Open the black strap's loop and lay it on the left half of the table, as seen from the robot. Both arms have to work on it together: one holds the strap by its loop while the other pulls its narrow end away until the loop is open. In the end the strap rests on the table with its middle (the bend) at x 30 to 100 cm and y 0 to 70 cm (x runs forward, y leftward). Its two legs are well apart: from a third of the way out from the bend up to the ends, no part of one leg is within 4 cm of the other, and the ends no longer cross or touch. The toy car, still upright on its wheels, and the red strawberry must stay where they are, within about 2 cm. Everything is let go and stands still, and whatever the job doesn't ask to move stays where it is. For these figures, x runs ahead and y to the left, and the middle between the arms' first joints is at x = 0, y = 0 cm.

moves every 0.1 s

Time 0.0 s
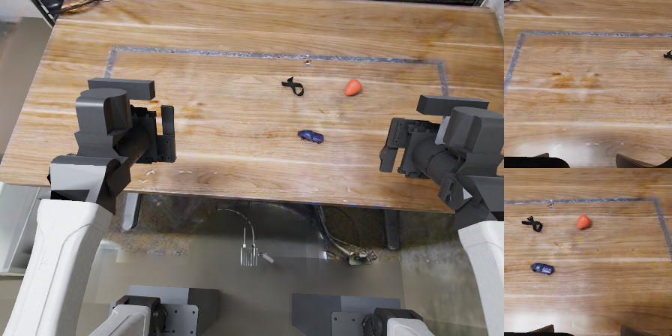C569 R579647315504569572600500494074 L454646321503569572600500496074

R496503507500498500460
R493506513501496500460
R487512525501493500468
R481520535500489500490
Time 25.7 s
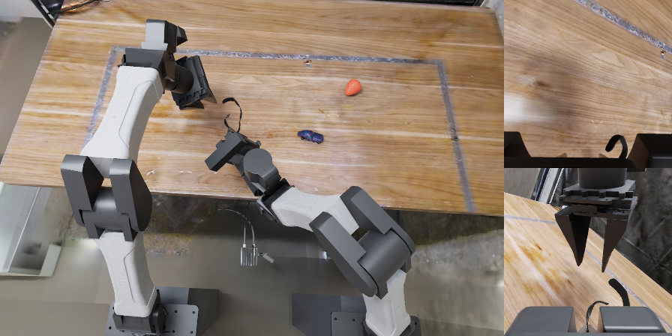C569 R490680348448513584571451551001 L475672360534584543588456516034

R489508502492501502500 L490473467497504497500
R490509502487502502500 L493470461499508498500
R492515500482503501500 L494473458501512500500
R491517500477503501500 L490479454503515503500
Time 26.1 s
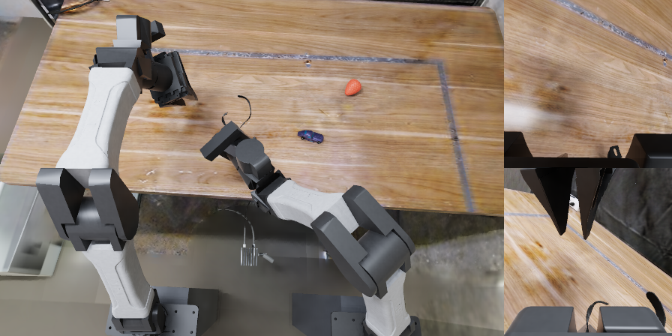C569 R488681349450520584573457553001 L466666358532582547589457514033

R492516499475504501500 L487481455506517506500
R493516499474505501500 L484481459509518507500
R496518498473505501500 L485480466513519508500
R496521497472505500500 L487480471515519508500
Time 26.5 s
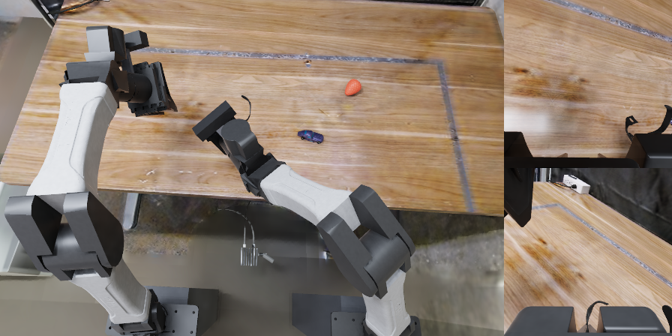C569 R485681351453535581576470557001 L455663349528582550594466503033

R497527495470505499500 L489480474515520508500
R501530494476503499500 L500484480511517505500
R504535493475503498500 L507486484509515502500
R503536492473503498500 L512490484507514500500
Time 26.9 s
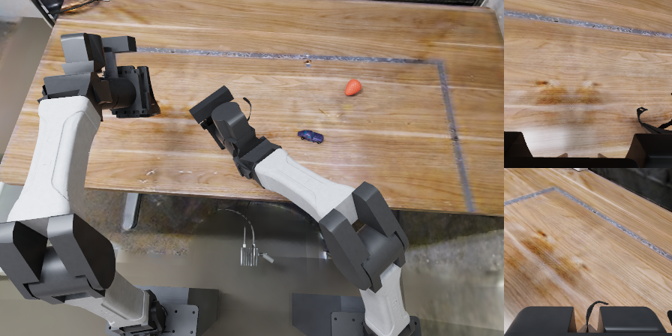C569 R483683351458552574580483557001 L446659347523578558597478490033

R499532496473504500500 L516493483504512498500
R498528495475504501500 L518492483502510496500
R500529492479502501500 L521491485501509495500
R501532491483501500500 L523491485501509494500
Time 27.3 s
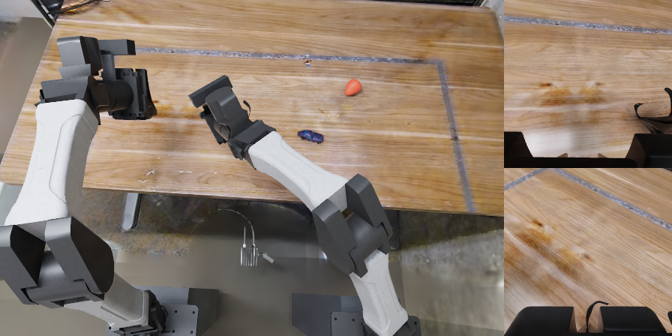C569 R483687352461564566583494556001 L444660346523578559597481487033

R501531491487500500500 L523491485501508494500
R500527493491500500500 L523491485500508494500
R499521496494499502500 L521492487500507495500
R497517499496499503500 L516496490499506495500
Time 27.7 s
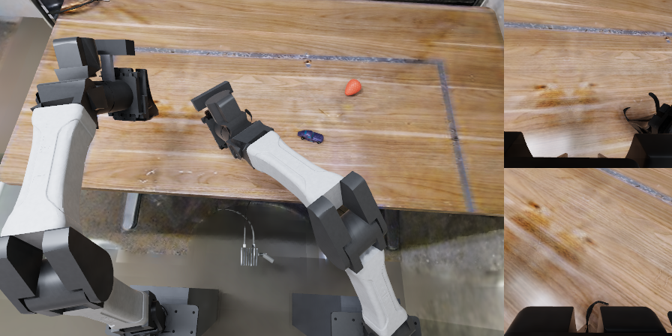C569 R484693350462570561583496556001 L446656345527575560596479483033

R497517500497499503500 L513502491497504496500
R498519501497499503500 L509506492496503497500
R498521501497500502500 L506507493496501499500
R498520501498500503500 L503505495497500500500
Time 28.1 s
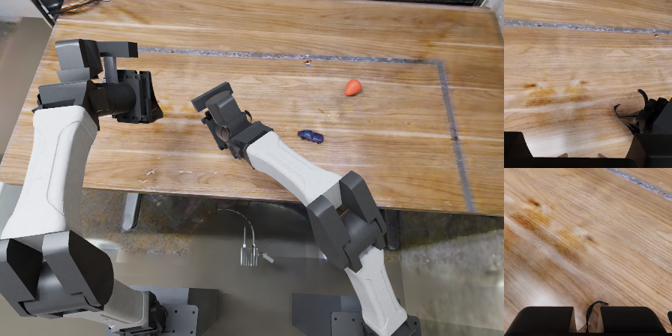C569 R484694350463570560583496556001 L449657343531575558595476480033

R497517501498500503500 L501503497
R497515501499499503500
R497513502499499503500 L498500500
R497513502499499503500 L497500501
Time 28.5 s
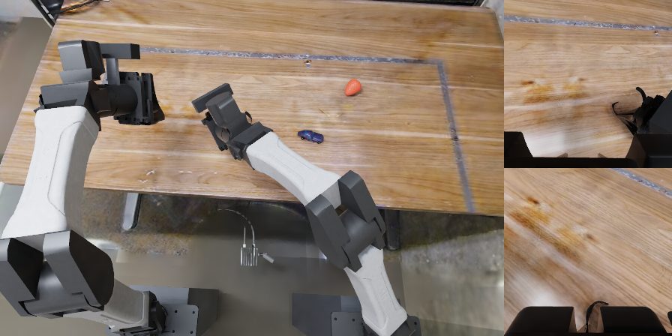C569 R484695350463570560583496556001 L450657342532576557595476480033

R497513501498499503500 L497500501
R498513501 L498500501
R499510500 L498500501
R499504500 L498500501
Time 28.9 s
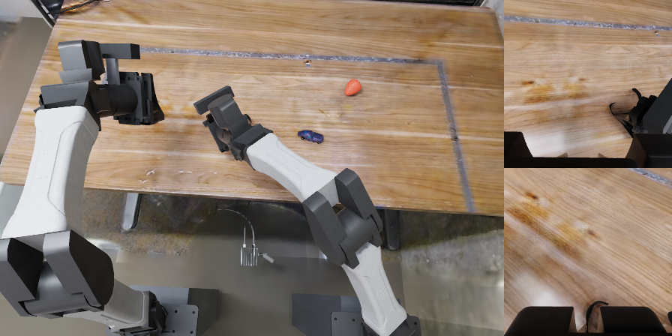C569 R483698350461571559583499556001 L450657342532576557595476480033

L498500501
R499498500
R500498500
hold
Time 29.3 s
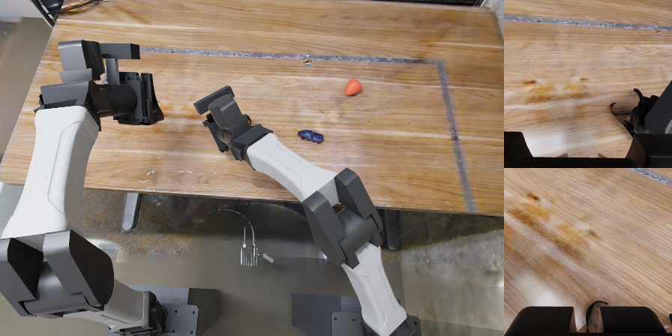C569 R483698350460570559583500556001 L449657342531576557595477480033

hold
hold
R500499500501500500526
R500499500501500500526
R500498500500500500521
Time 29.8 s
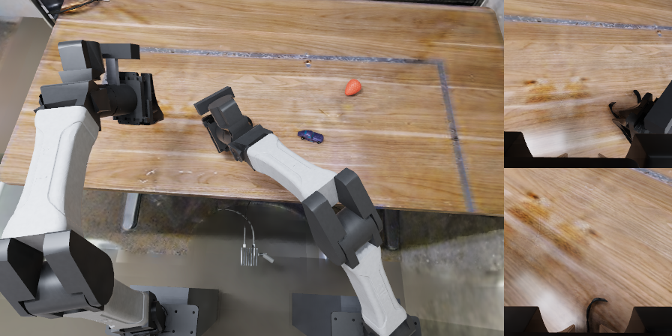C569 R483699350460570559583500556027 L449657342530576557595477480033

R500497501
R500496501
R500496501
R500493501
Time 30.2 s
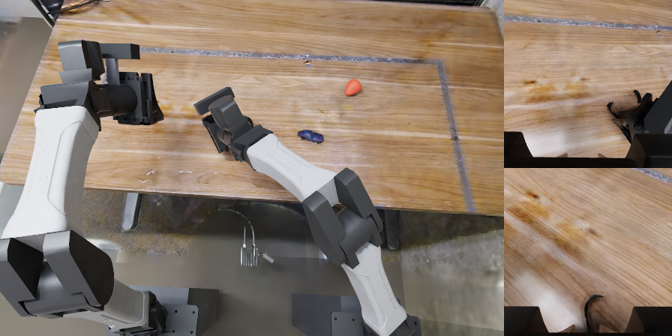C569 R483699350460571559583500556027 L449657342530576557595477480033

R499489501
R500480501
R500471501
R503461499
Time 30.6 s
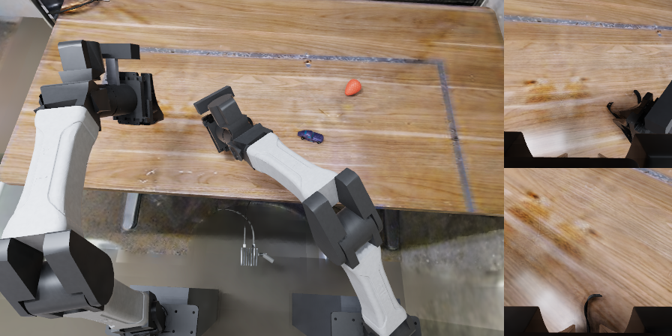C569 R483698350461571558583500556027 L449657342530576557595477480033

R507454496
R517450489
R524444484
R530445479
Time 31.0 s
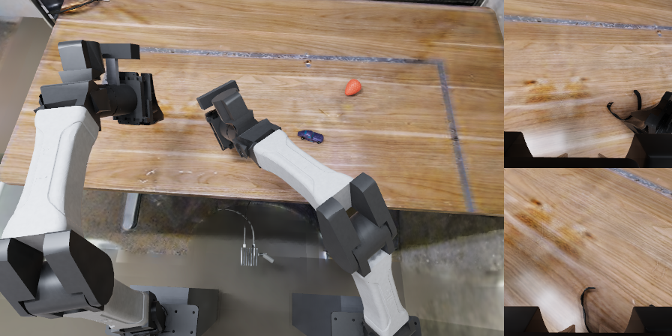C569 R487688347461571558583500556027 L449657342530576557595477480033

R532452477
R526465480
R521476482
R513486487
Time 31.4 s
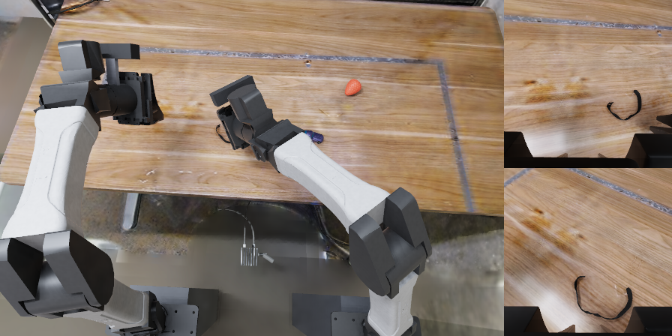C569 R494679343460569560584501554027 L449657342530576557595477480033

R509491489500498497500
R506491492500498498500
R506490493
R505488493
